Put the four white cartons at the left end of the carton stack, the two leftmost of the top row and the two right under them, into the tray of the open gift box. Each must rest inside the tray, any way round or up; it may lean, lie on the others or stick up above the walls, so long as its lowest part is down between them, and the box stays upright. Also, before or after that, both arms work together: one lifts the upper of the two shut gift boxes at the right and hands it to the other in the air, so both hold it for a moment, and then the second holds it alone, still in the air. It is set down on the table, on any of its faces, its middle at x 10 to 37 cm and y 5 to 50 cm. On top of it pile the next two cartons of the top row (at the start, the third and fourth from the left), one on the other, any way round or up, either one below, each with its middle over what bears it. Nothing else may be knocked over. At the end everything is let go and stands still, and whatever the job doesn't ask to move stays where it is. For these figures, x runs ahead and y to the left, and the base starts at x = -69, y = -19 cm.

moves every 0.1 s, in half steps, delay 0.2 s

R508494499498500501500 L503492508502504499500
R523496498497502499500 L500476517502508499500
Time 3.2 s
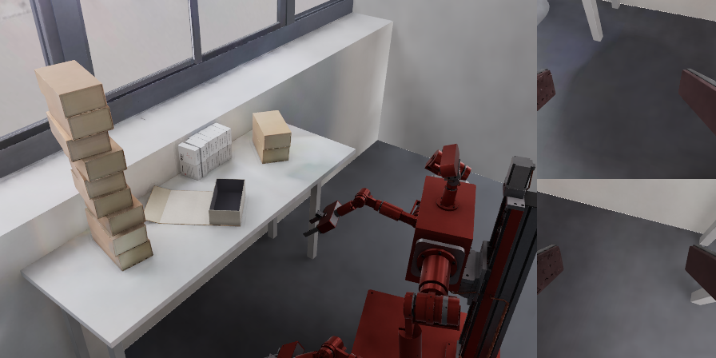C534 R547903736432569524534500594094e664861699 L489910545428564526535502594094e606863497 E500523

R526492497497502499500 L499472520502508499500
R529494498497502497500 L499472522504508501500
R527494499495502498500 L501474521504510501500
R527496499 L500474519502510499500
R527496499497502499500 L500474519502508499500
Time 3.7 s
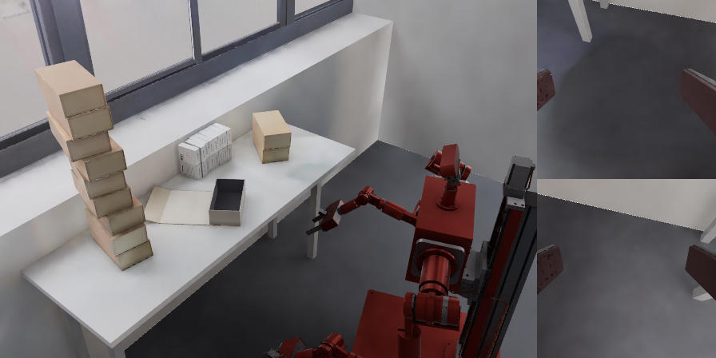C534 R551899735431569523535504594094e668861699 L491906550432565533542498591094e603862493 E500523

R527494499496502499500 L500472519504508501500
R550474492491504499500 L509446542508520497500
R576456487485506499500 L516420567511530496500
R584450485483508500500 L516408573514532497500
R580446486485508499500 L517408570513532495500
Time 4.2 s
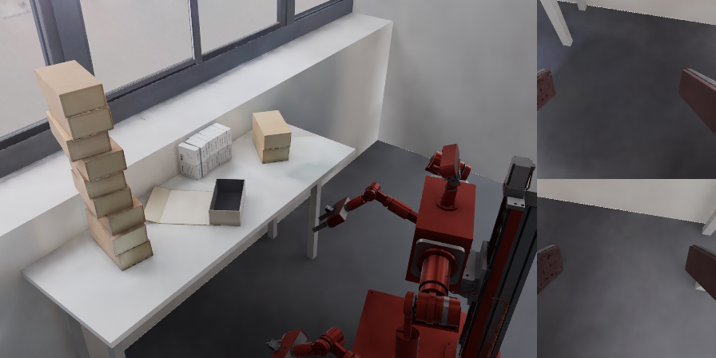C534 R559893733431570520537510592094e673862699 L494897558439566544553493585094e596860488 E500523

R576442486485506499500 L519406570512532498500
R574438488485506499500 L521406569513532500500
R571436489485508499500 L524406568514530497500
R568434488483508500500 L524404566515528499500
R564428488483508500500 L526402565515528501500
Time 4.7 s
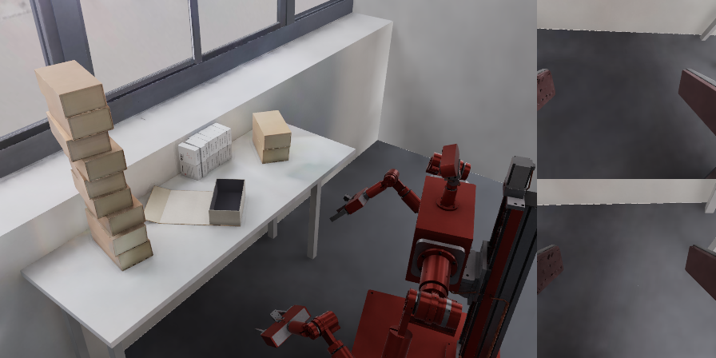C534 R580874728431572513543526586094e684858704 L501872578460561569576480562094e576850481 E500523

R559428492480504499500 L527402563516528498500e452426496
R540456498495502498500 L513436536511516500500e478432493
R534454500493502498500e611330637 L515438535509514501500
R530466495497504499500e583358595 L514456527506510500500
R536456506495500498500 L515434535511514502500
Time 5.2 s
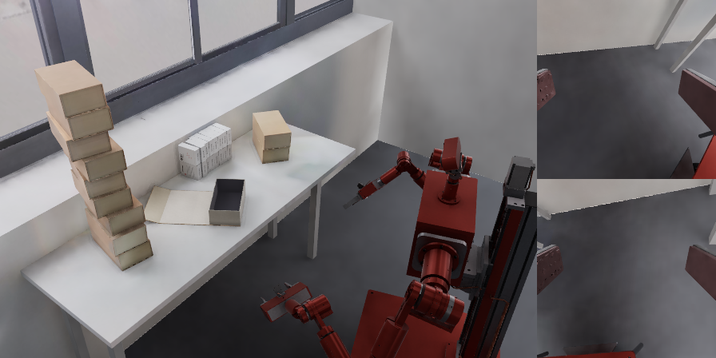C534 R591859725431572505547539579094e698843721 L506855591476553581586474543094e566838480 E500523

R528468496493502498500 L513454525507512502500
R515484501504506499500e526444489 L500474511
R524464496493504498500e534420505 L513454525508510499500
R522460496495504498500 L513450525508510499500
R528450501491502499500 L519434534511514500500
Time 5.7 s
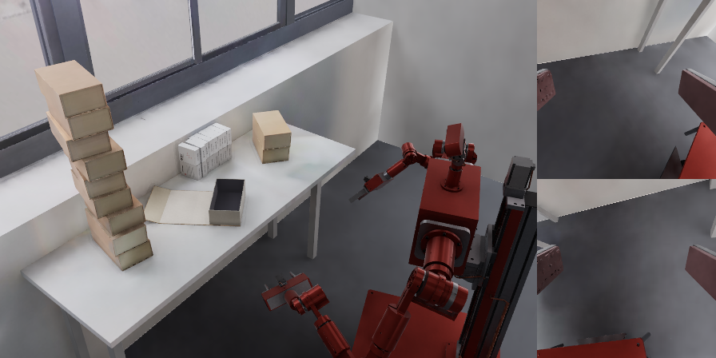C534 R597851725431572503548543576094e713819730 L510845597484549586590472533094e565826482 E500523

R523464494496506499500 L513452525507510502500
R524448502491504499500e533408509 L519436534511512502500
R521460494495506498500 L515454524509508501500
R524446502493504498500 L520436533511512502500
R520462497497504497500 L515452524509510501500
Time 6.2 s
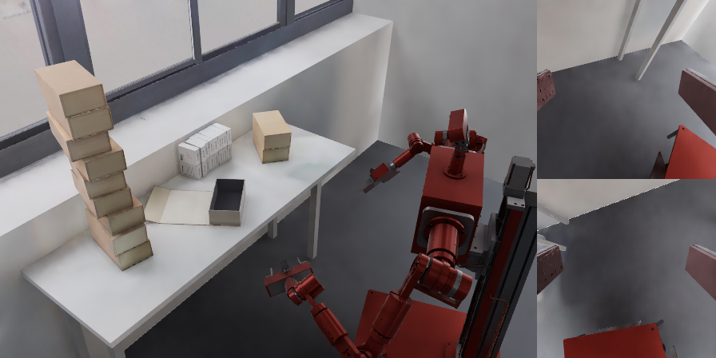C534 R601838724430571499550550571094e721800731 L516833605494542591593470520094e564813485 E500523

R518442502496506499500 L523436534511512500500
R523420498483504500500 L536414547516518503500
R517444500493506498500 L522436532511512502500
R515444501495508498500e517392524 L523440530511510500500
R515416501489508500500e520356544 L539416543518516502500
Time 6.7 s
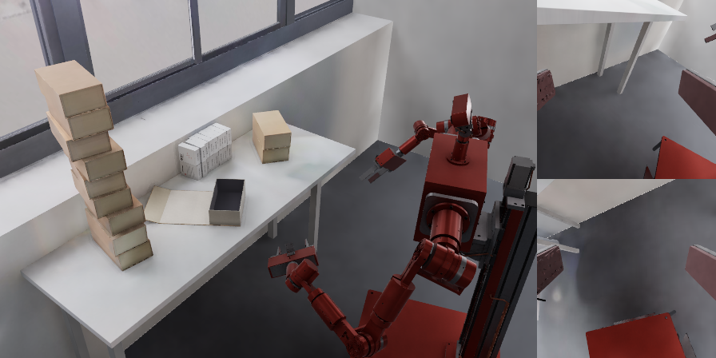C534 R605823724429571495552557564094e726779733 L523818614506532595595470504094e563802491 E500523

R512402509489508500500 L551400552520520503500
R507404508489510498500e506386523 L550404550520518503500
R498402511487510498500 L552404549520518503500
R492402513487508500500 L554404549520518503500
R483408517487508500500 L553408547523516505500
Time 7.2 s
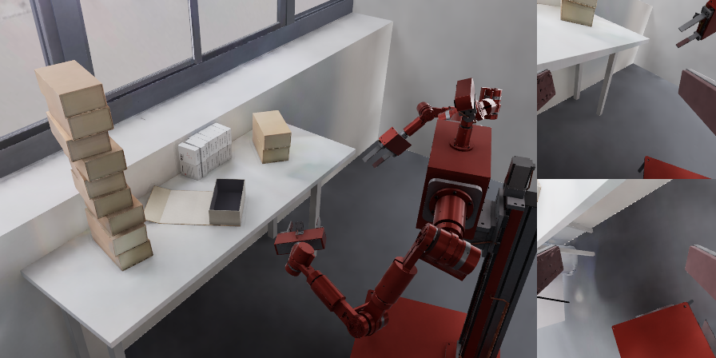C534 R607801725428569491556565552094e729751741 L535798625520518596595472485094e564792501 E500523

R475410520487510500500 L557410545523516505500
R467414527487506500500e461462540 L559412547523516504500
R462416531485506501500e461450540 L561412546523514504500
R454420532484506502500 L563412545523514504500
R448426534485506501500 L565414545523514504500
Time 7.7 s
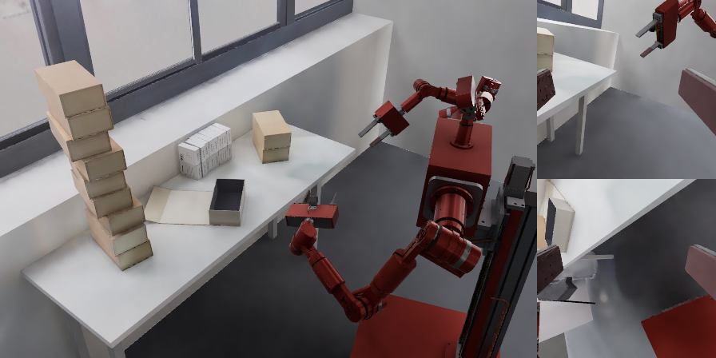C534 R599774731427566486559573536094e721738749 L553773638536497593591481464094e565790515 E500523

R443432537485508501500 L566414542525512504500e516496562
R441438538485508501500 L566416542525512506500
R461464527491504499500 L542444529517508505500
R481488513 L520472514509504501500
R490496508497500497500 L509484507
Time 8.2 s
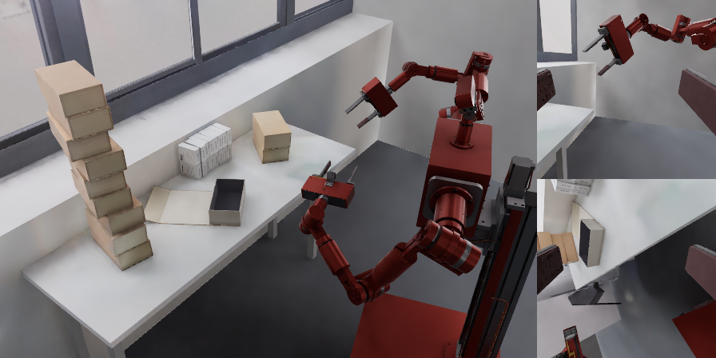C534 R585757740423562482558579521094e712717756 L570753649548481586587494450094e567789528 E500523

R489496506 L509484507504500501500e483490495
R491496505 L509486507e480488492
R493498505500500500500 L504488505503500501500
R493498505 L504488505504502501500
R494498506497500499500 L504488505
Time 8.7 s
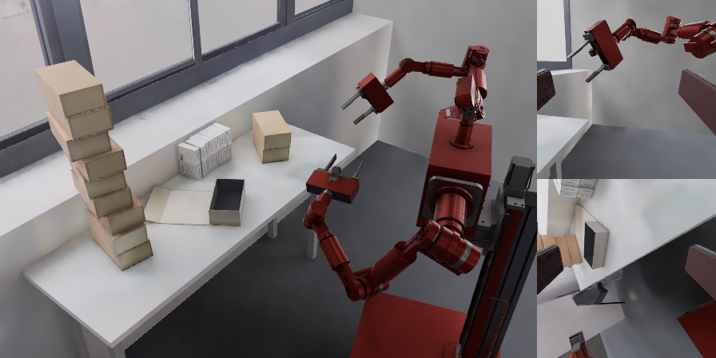C534 R583756741424562480559578519094e709712757 L572751650549479585586496449094e566788529 E500523

R496498506 L504488505e486490497
R495498504 L502490506503500501500e483488493
R494498502 L501490504
R495500504499502498500 L503490503503500501500
R495500504 L503490503
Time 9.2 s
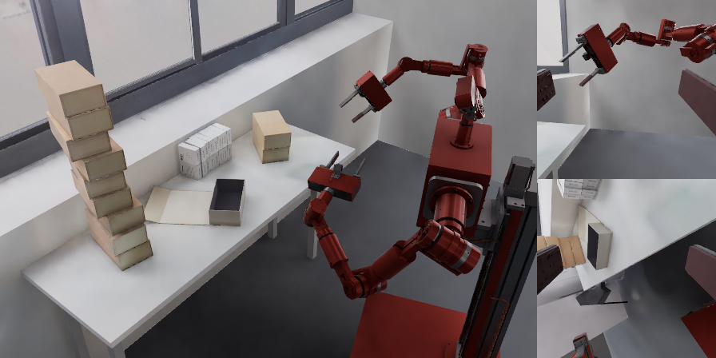C534 R581754742424562480559579518094e707710757 L574749651550476583585497448094e565787530 E500523

L501492504
R499500503 L501492504503500501500e485490495
R495498504 L501492504e483488495
R495500504499500498500 L501492504
R495500504 L503490503503500501500
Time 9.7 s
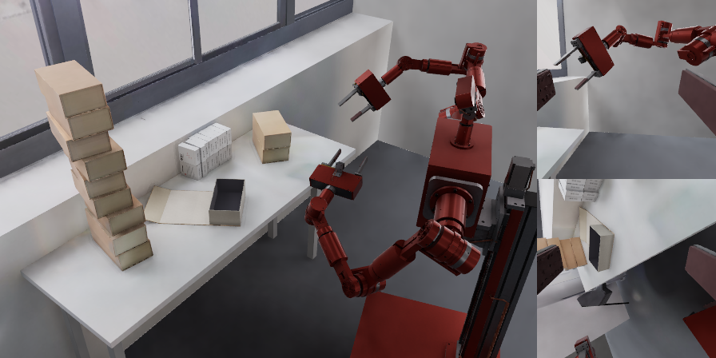C534 R580753743424561480559579516094e706709758 L576747652551475582585498447094e564786530 E500523

R495500504498500501500 L503490503
R496500501 L501492504
L499494503e488492496
L496496501e488492496
L496496499
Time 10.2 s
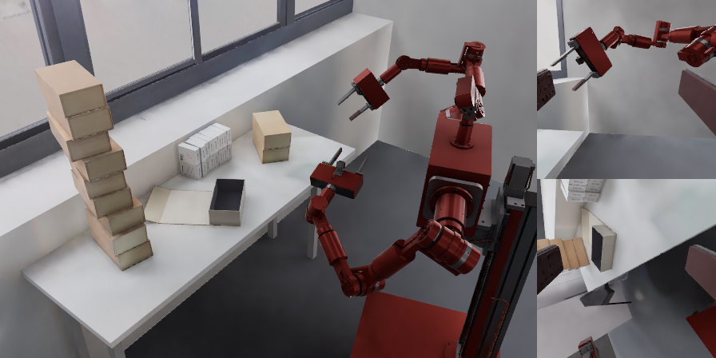C534 R579752744423561479559579515094e705708758 L577746652552474582584499446094e563785530 E500523

R503504501 L496498501
L496498501
hold
E440593
E440593
E476551
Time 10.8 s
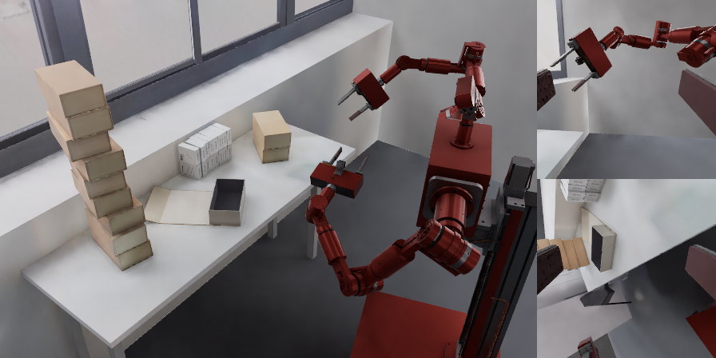C534 R579752744423561479559579515094e705708758 L577746653551475582585499447094e562784530 E499524

E498511
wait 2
B505501501
B509502501
B514504501
B517505502
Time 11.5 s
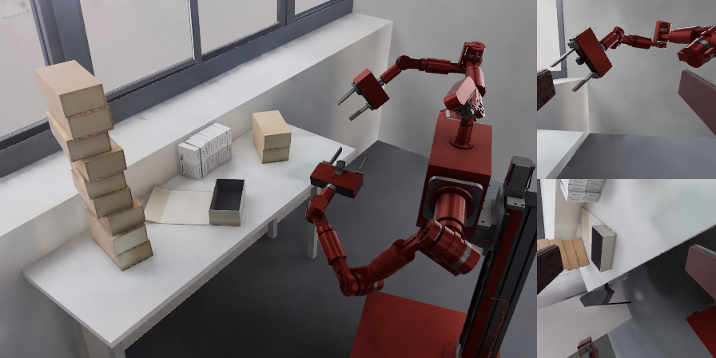C534 R579752744423561479559579515094e705708758 L576746653551474582585499447094e561784530 E488541

B518505502
B519505502
B518505502
B518505502
B518505502
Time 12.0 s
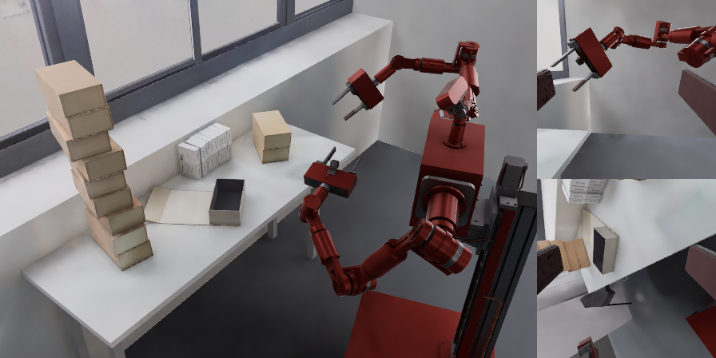C534 R573752744423561479559579515094e699708759 L571746653551474582585499447094e556784530 E488541

B518505503
B519505503
B519505502
B518505502
B518505502
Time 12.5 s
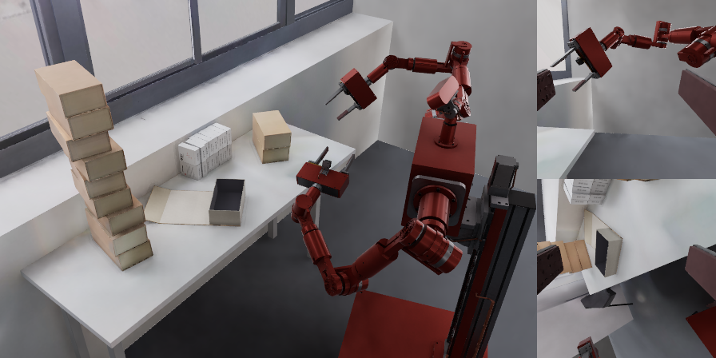C534 R565752745423561479559579516094e692708760 L564746653551474582585499447094e550784530 E488541

B518505502
B518506502
B518506502
B518506503
B518505503
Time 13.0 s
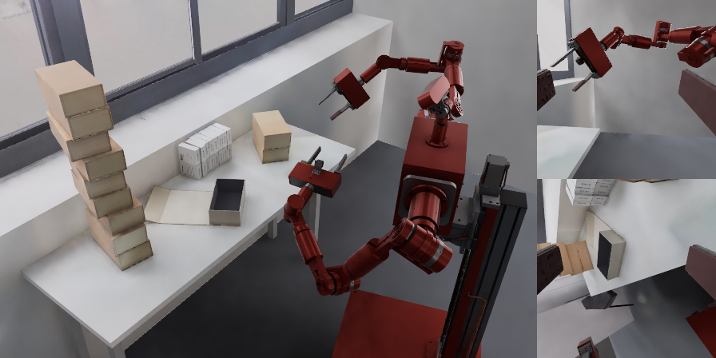C534 R558752745424561478559579516094e684708760 L557746654550474583585499448094e544784531 E488541

B518505503
B518505502
B518505502
B519505502
B519505502
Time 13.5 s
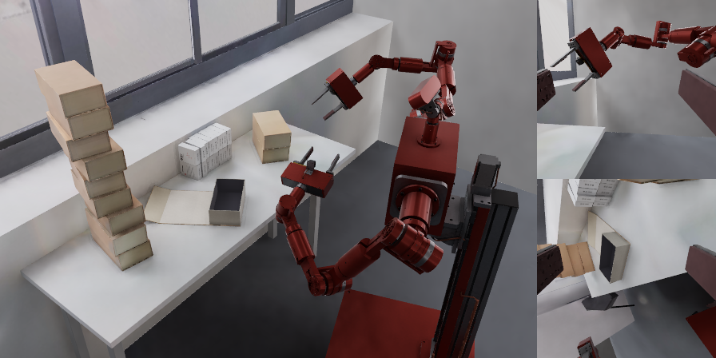C534 R551752745424561478559579516094e677708761 L551746654550474583586499448094e538784531 E488541

B519505503
B518505503
B518505502
B518505502
B518505502
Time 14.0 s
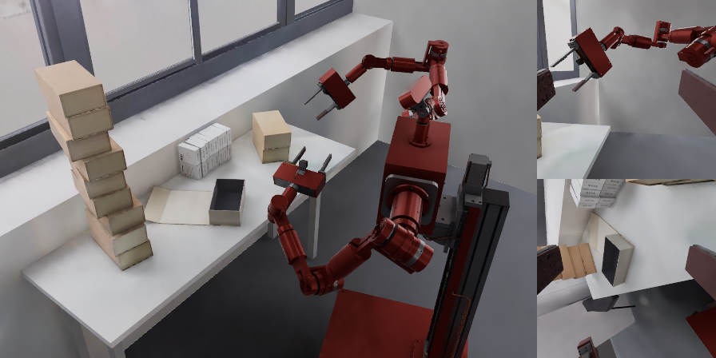C534 R544752745424561477559579516094e670708762 L544746654549474583586499449094e532784531 E488541

B518505502
B518505502
B518505503
B518505503
B518505502
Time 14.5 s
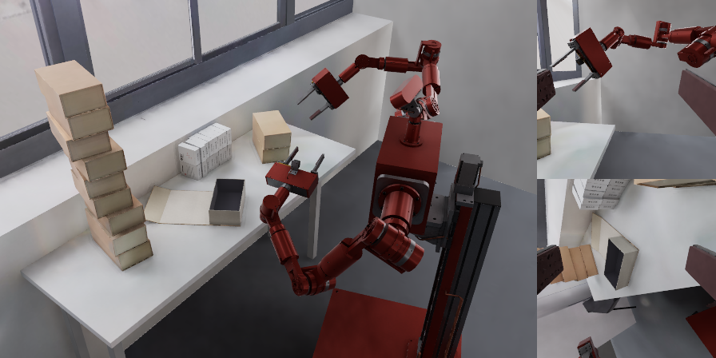C534 R536752745424561477558579517094e662708763 L536746654549474583586499449094e525784531 E488541

B518505502
B518505502
B518506502
B519506502
B519506503
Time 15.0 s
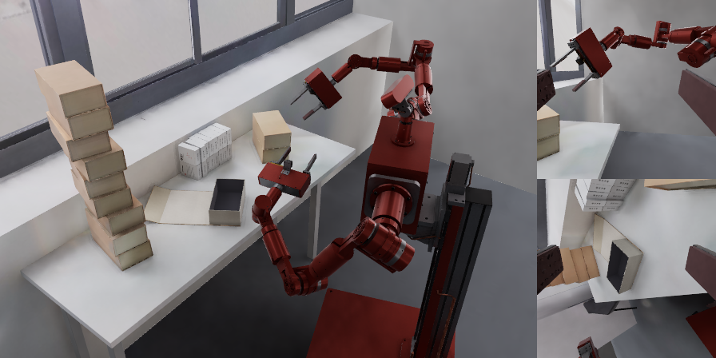C534 R530752745424561477558579517094e655708763 L530746654549474584586499450094e520784531 E488541

B519505503
B518505503
B518505502
B518505502
B518505502
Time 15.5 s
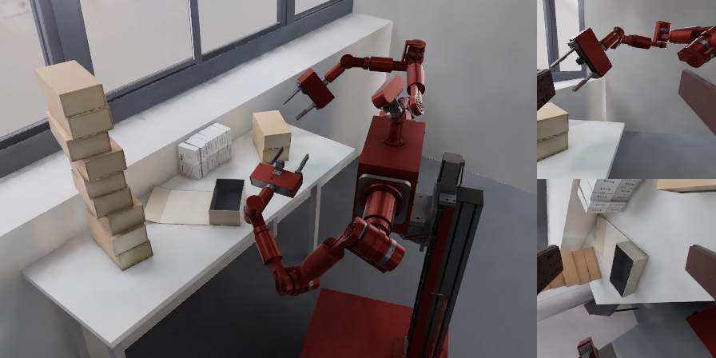C534 R522752745424561476558579517094e648708764 L524746654548474584587499450094e514784530 E488541

B518505502
B518505502
B518505502
B518505503
B519505503
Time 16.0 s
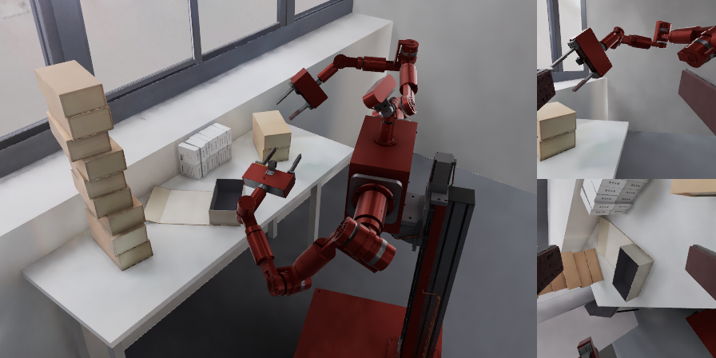C534 R514752745424561476558579518094e640708765 L516746654548474584587499451094e507784530 E488541

B519505502
B518505502
B518505502
B518505502
B518505503
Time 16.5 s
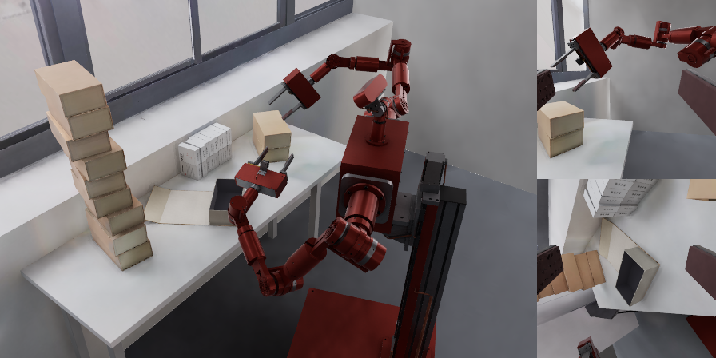C534 R508752745424561475558579518094e633708765 L510746654547474584587499451094e502784530 E488541

B518505503
B518505502
B518505502
B518505502
B519505502
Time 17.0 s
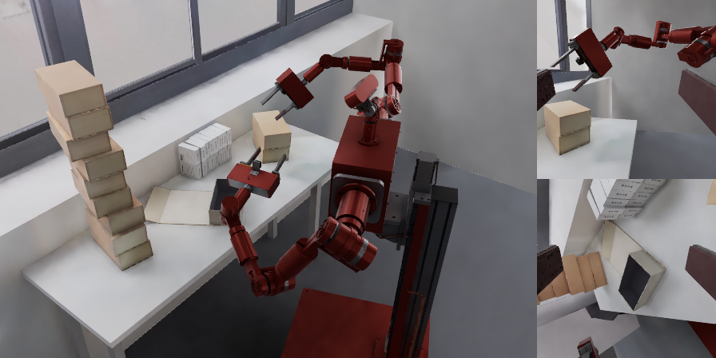C534 R500752745425561475558579518094e625708766 L503746653547474585587499452094e495784530 E488541

B519505503
B519505503
B518505502
B518505502
B518505502
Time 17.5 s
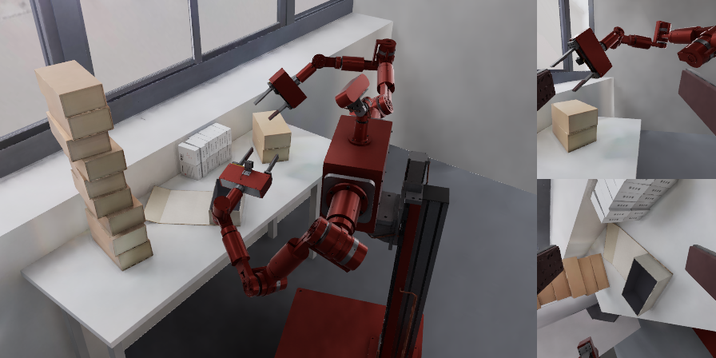C534 R493752745425561475558579519094e618708766 L496746653546474585588499452094e489784530 E488541

B518506502
B518506502
B518505503
B518505503
B518505503
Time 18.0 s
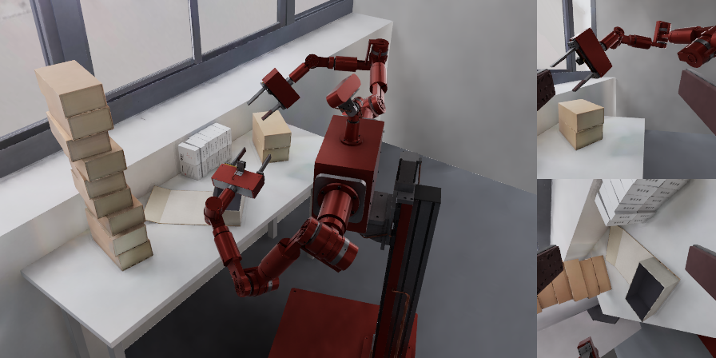C534 R486752744425561474558579519094e611708767 L490746653546474585588499452094e484784530 E488541

B518505502
B519505502
B519505502
B519505502
B518505502
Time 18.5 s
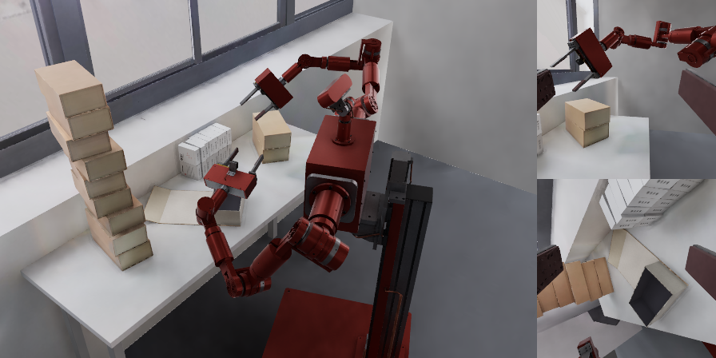C534 R478752744425561474558579519094e603708767 L483746653545474585588499453094e477784529 E488541

B518505502
B518505503
B513504502
B509503501
hold
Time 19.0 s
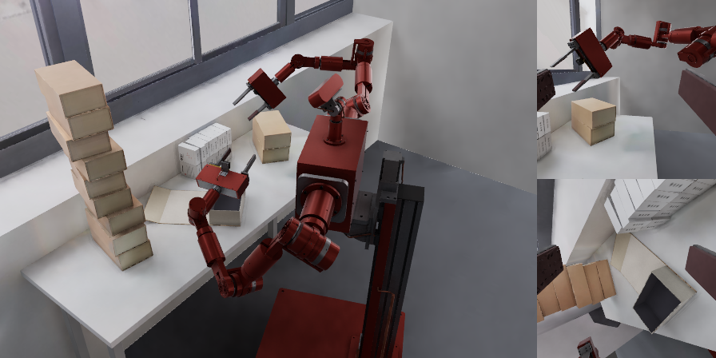C534 R472752744425561473558579520094e597708768 L477746653545474586588499453094e472784529 E488541

hold
hold
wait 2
R498508517501502497500e496498500
R496534565501508493500e490504503
R504568617503514487500e489514506
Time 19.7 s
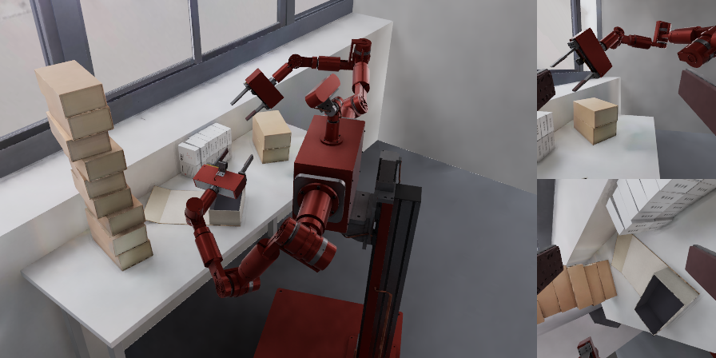C534 R470753745425561474558579519094e595709768 L475746653545474586589499454094e470784529 E488541

R520590643503518485500e491520505
R532588627503516485500e496518505
R530564588501512488500e496512502
R515528533500504496500e498504501
R503504505
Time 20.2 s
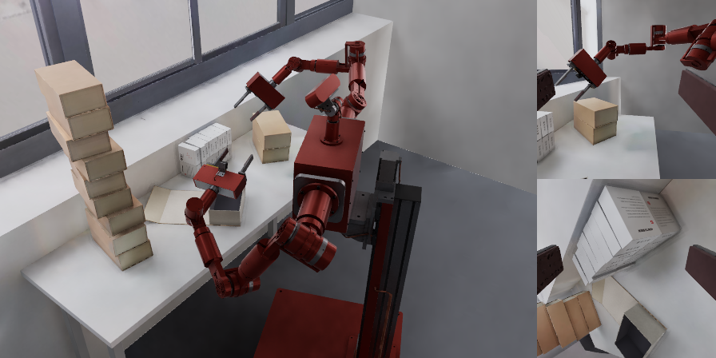C534 R474771774430570485568572514094e593712769 L475746653545474586589499454094e470784529 E488541

hold
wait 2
R498510501
R499520503500502500500
R501534502
R503542501
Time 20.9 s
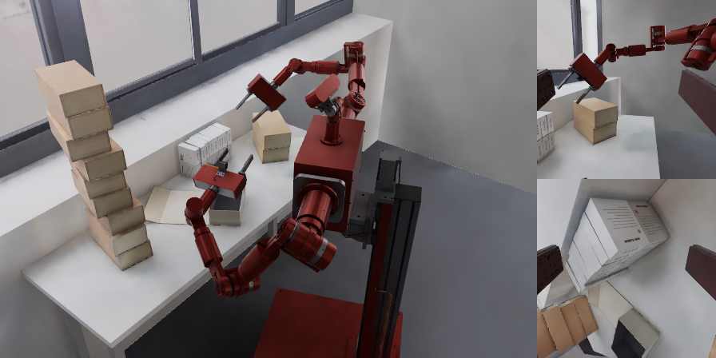C534 R475774777430570486569571514094e593713769 L475746653545474586589499454094e470784529 E488541

R533528508
R562508515
R548498514
R519474506
R502446499
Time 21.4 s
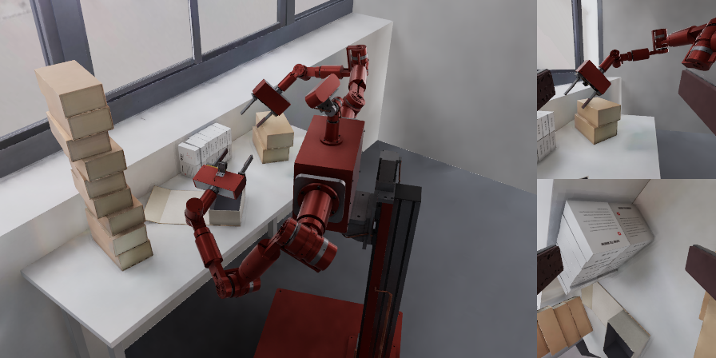C534 R482780779430570486569572513094e598717767 L475746652544474586589499454094e470784528 E488541

R531440509499500507500
R565444518497500517500
R579448523495502521500
R578446521495504521500
R578448521497504520500
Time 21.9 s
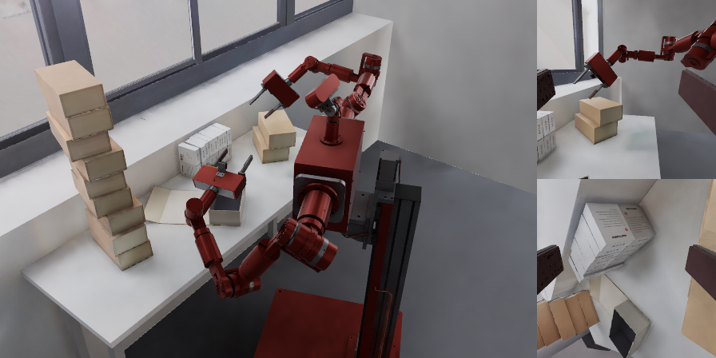C534 R491768781426565484564576512094e607726764 L475746652544474586589499454094e470784528 E488541

R579448523497502520500
R573452519496502518500
R565456518496502518500
R542472512498500510500
R523484506498500505500
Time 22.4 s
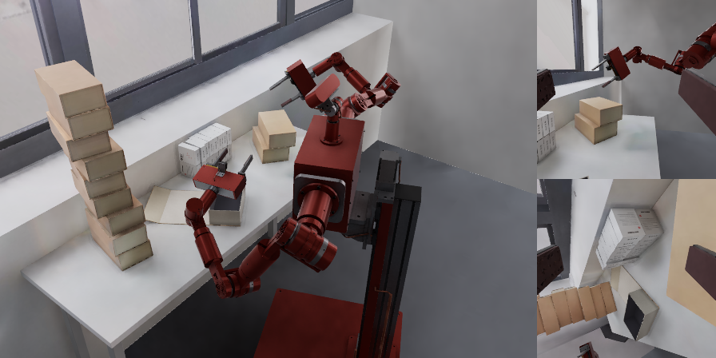C534 R511755786415551484550586509094e618743755 L475746652544474586589499454094e470784528 E488541

R510492502
R503498501
hold
hold
R506502508501502502500e503506496
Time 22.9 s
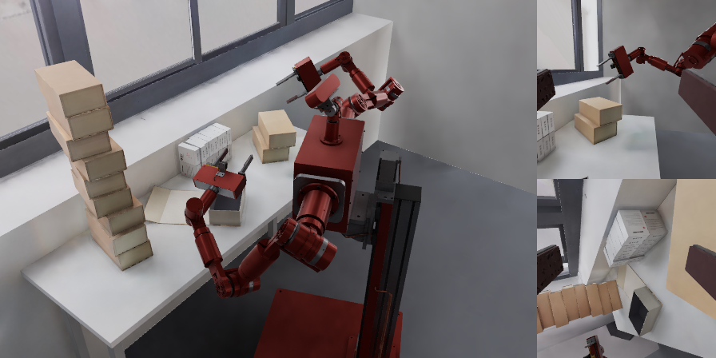C534 R516752787413547484546588508094e620746753 L475746652544474586589499454094e470784529 E488541

R523510527503504505500e502520490
R543524545503506510500e501540484
R558542556502508517500e497558477
R566564554499508521500e489574470
R563584540496508522500e479582468
R549598517494504528500e468586465
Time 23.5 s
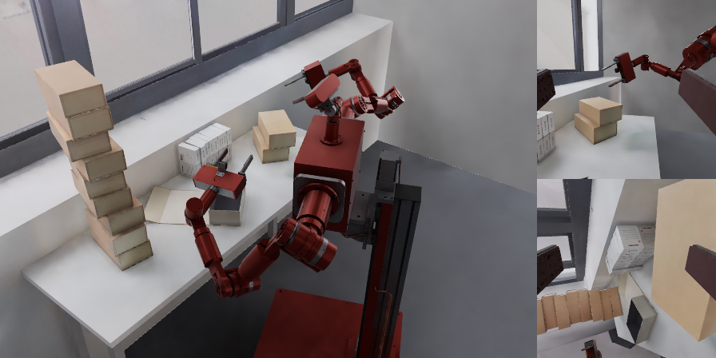C534 R526759797408538489538592508094e619755749 L475746652544474586589499454094e470784529 E488541

R529608494493500530500e456584466
R506606472490496530500e448578468
R487594457490494530500e445568472
R474574453492494529500e449554475
R472548458494494523500e459538481
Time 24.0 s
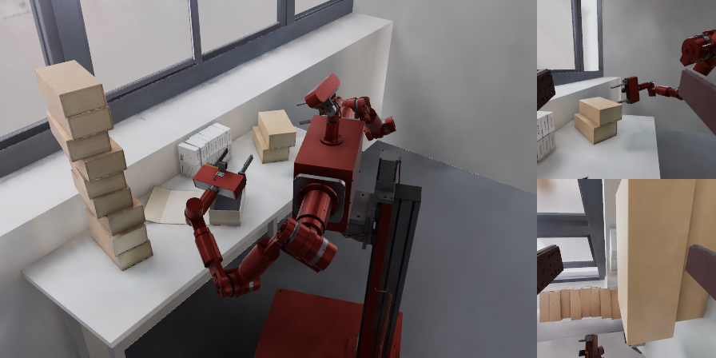C534 R534786798402514488514599503094e610776741 L475746652544474586589499454094e470784529 E488541

R480526470496496513500e474522489
R492508488e490508494
hold
hold
hold
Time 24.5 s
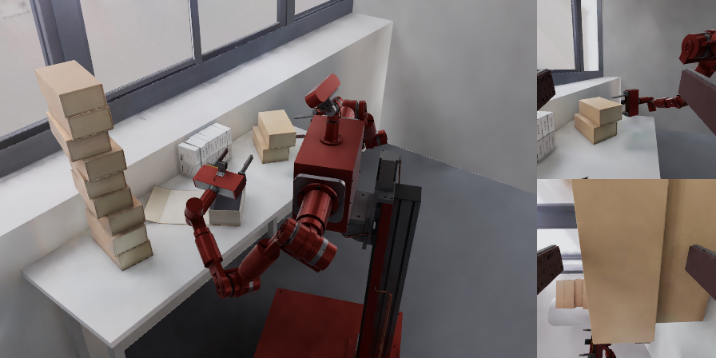C534 R530796790401500485500600499094e601784737 L475746652544474586589499454094e470784529 E488541

hold
R489498497
R477498494499500503500
R454498490
R436500485
R453500488
R478500493
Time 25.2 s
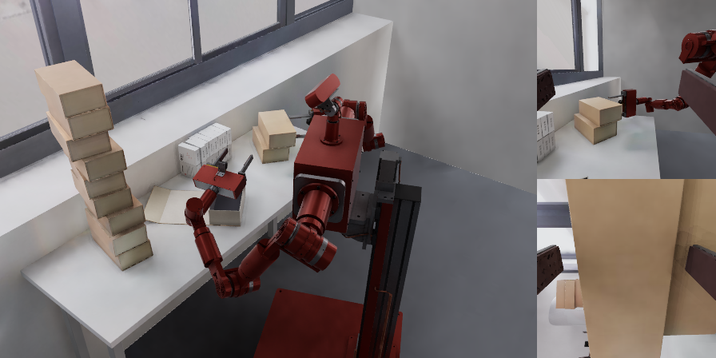C534 R521795788401499484499600500094e598787735 L475746652545474586589499454094e470784529 E488541

R490500498
R494500501500500500460
R497500499500500500460
R500498500500500500460
R500500500499500498460
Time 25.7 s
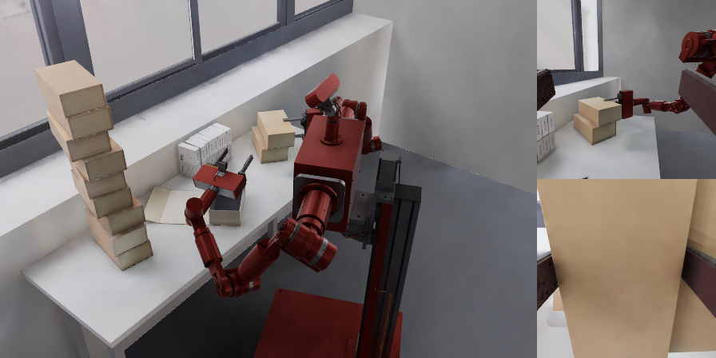C534 R518795787401499484499600500077e596789733 L475746652544474586589499454094e470784529 E488541

R500500500500500500460
R500498500500500500460
hold
R500496500
R500478500
R500462500
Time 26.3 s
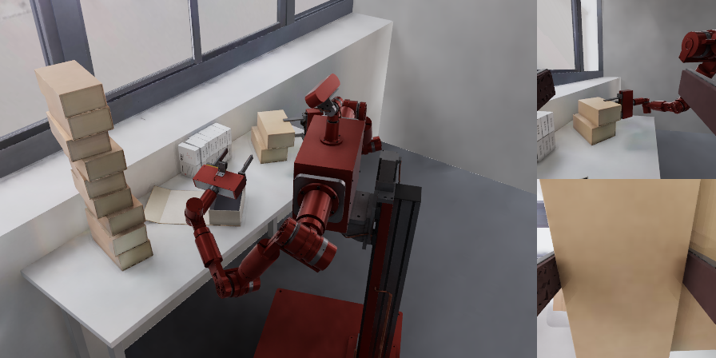C534 R518795787401499484499600500074e596789733 L475746652544474586589499454094e470784529 E488541

R500430500
R500404500
R500396500
R500396500
R500406500
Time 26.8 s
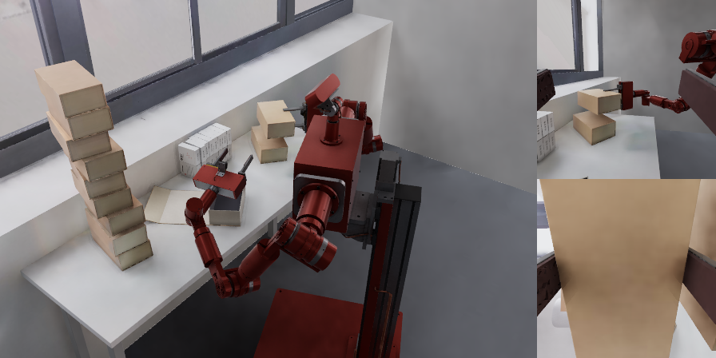C534 R518777787401499484500600499074e597788734 L475746652544474586589499454094e470784529 E488541

R500416500
R502444499
R503466501
R500484500
R500494500
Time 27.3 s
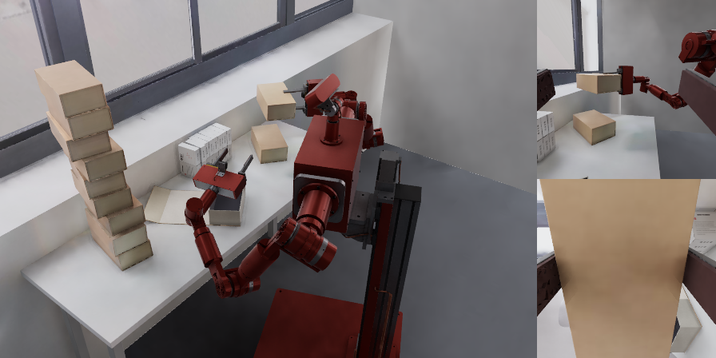C534 R518759787401500484500600499074e598785738 L475746652544474586589499454094e470784529 E488541

hold
hold
R493498490503498501490e496502500
R472498467513490504490e484510495
R447496433528482510490e468520490
R425492399538474517490e451530483
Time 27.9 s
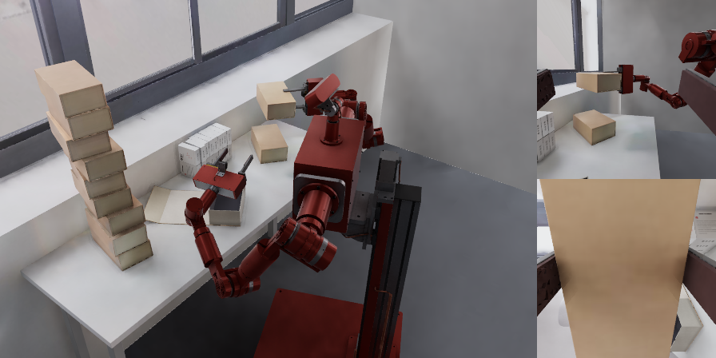C534 R517758785402500482499600502074e597785738 L475746652545474586589499454094e470784529 E488541

R411482366546468524490e437534478
R406470339554462531490e424534474
R410458317561458540490e412530473
R424446301563456548490e407526472
R443440293562456555490e404518471
